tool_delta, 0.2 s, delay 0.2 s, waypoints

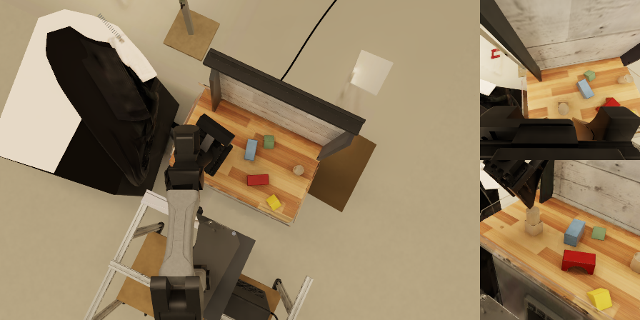R -84 1158 131, 33 82 47, 81 1 -59, 53. Camera 1251, 0 100 10, 100 0 0

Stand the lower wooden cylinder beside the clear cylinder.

R499501500495500506499
